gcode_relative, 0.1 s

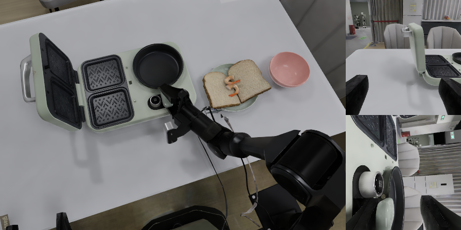R 437 -68 104, 87 46 -18, 21 -2 98, 46. L 184 284 193, 100 -5 -4, -5 -100 -2, 83. Camera 139 1 760, 33 -10 -94, -28 -96 0

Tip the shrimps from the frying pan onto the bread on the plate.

T1 G91 G1 X-2.3 Y-1.5 Z0.4 A0.0 B0.9 C-0.2 S46.8
